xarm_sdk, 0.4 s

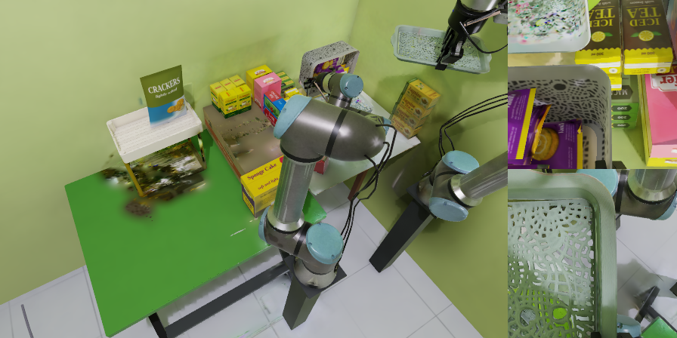R 138 -97 623, 8 -9 -99, -68 72 -13, 13. L 584 -52 287, 83 -14 -54, 14 99 -3, 4. Camera -256 701 1144, 52 -30 -80, -50 -87 0
right.set_servo_cartesian([138.3, -96.7, 623.1, -172.8, -0.1, -136.9])
right.set_gripper_position(127)
left.set_servo_cartesian([583.7, -51.7, 287.4, -176.3, 57.5, 175.1])
left.set_gripper_position(43)

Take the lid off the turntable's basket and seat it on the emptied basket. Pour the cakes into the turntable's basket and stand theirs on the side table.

right.set_servo_cartesian([138.2, -96.7, 623.1, -172.8, -0.1, -136.9])
right.set_gripper_position(0)
left.set_servo_cartesian([549.9, -48.1, 280.4, -175.2, 78.8, 176.8])
left.set_gripper_position(4)
